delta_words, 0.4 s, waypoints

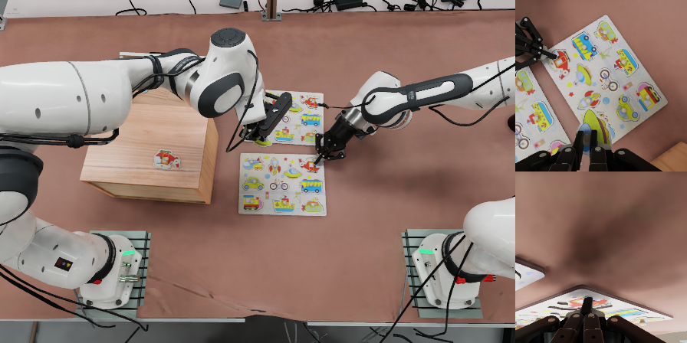R 190 1024 376, -54 64 -54, 71 -1 -71, 0. L -5 826 384, 18 97 -16, -57 -3 -82, 12. Camera 1041, -2 95 31, 100 2 0

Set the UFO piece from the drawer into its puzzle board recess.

R left 8 down 18 away 5 tipaway 0 L right 65 down 82 near 24 tipaway 2 ccw 10 close 12
